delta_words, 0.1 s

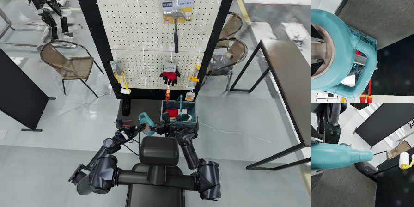R -21 1138 512, -70 55 45, 70 42 58, 43. L -93 1172 522, 71 42 56, 35 -91 24, 26. Camera 1374, 0 85 53, 100 0 0

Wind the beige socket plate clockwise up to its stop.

R right 0 close 43 L right 2 up 7 away 1 tipaway 20 cw 12 tipleft 16 close 26
